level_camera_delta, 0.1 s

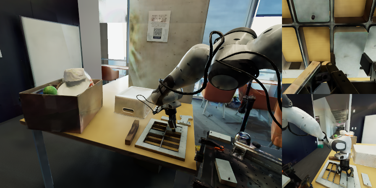R 253 512 812, 28 96 -10, 36 0 93, 48. Camera 559, 2 32 95, 100 -5 0

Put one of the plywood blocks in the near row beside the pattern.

R500508502502499506460
